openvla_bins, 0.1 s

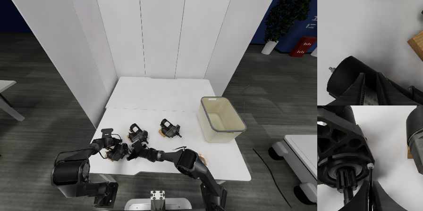R -196 327 866, -72 15 68, 63 -28 72, 3. L -334 263 875, -6 24 97, 100 -5 8, 13. Camera 913, 2 -69 -72

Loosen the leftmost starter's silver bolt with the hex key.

128 128 129 138 127 120 0 128 128 128 128 128 128 32
